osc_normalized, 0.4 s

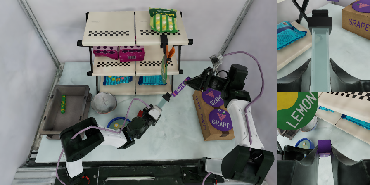R 351 -227 311, 59 79 -17, 64 -59 -48, 20. L 294 -98 156, 76 -65 2, -64 -75 -16, 28. Camera -129 18 925, 56 -2 -83, -2 -100 1

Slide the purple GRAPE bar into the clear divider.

[0.040, 0.016, -0.041, 0.042, 0.009, -0.017, 1.00, -0.017, -0.043, 0.013, -0.031, -0.012, -0.020, 1.00]
